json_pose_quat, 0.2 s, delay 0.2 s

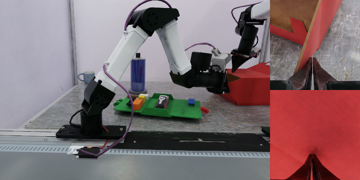R 416 -274 139, 17 10 -98, -75 -64 -20, 0. L 279 -197 77, 48 -86 -14, -87 -49 2, 0. Camera -551 157 300, 96 4 -26, 4 -100 0
{"right": {"position": [0.416, -0.274, 0.139], "rotation": [0.080, -0.902, 0.419, -0.060], "gripper": 0.000}, "left": {"position": [0.279, -0.197, 0.077], "rotation": [0.336, 0.655, -0.378, 0.561], "gripper": 0.000}}

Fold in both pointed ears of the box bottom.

{"right": {"position": [0.421, -0.297, 0.128], "rotation": [0.040, -0.901, 0.425, -0.079]}, "left": {"position": [0.297, -0.193, 0.090], "rotation": [0.373, 0.615, -0.417, 0.555]}}
